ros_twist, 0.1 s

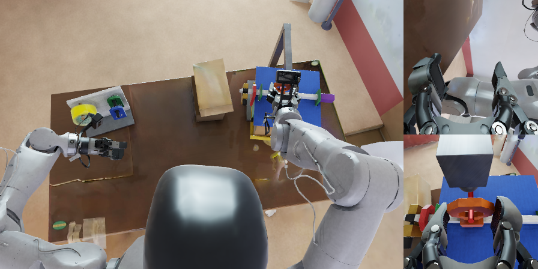R 624 -228 301, 92 2 -39, 2 -100 0, 63. L 386 287 193, 14 -93 -33, 3 -33 94, 67. Camera 74 -3 1224, 35 2 -93, 10 -99 1

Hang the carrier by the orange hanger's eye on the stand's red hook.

right_twist: {linear: {x: 0.003, y: 0.003, z: -0.026}, angular: {x: -0.02, y: 0.03, z: 0.01}}
right_gripper: {position: 0.022}
left_twist: {linear: {x: 0.000, y: 0.000, z: 0.000}, angular: {x: 0.00, y: 0.00, z: 0.00}}
left_gripper: {position: 0.068}
